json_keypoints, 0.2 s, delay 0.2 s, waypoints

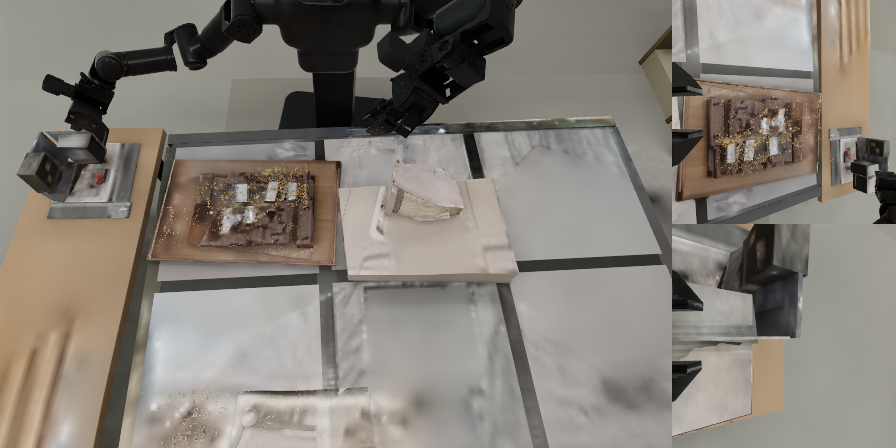R 111 -896 178, 1 -71 -70, -100 0 -2, 36. L 489 95 614, -1 -65 -76, -100 1 0, 26. Camera 1012 13 1256, -42 0 -91, 1 100 0
{"right": {"points": [109.6, -811.4, 262.4, 139.5, -896.4, 178.3, 83.2, -896.6, 177.4]}, "left": {"points": [490.2, 173.5, 704.4, 466.0, 95.5, 613.6, 512.4, 94.9, 613.5]}}

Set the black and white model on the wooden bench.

{"right": {"points": [106.2, -780.6, 297.8, 137.3, -865.6, 213.9, 80.0, -866.2, 212.8]}, "left": {"points": [490.4, 174.0, 704.1, 465.7, 95.5, 613.7, 512.6, 94.9, 613.6]}}
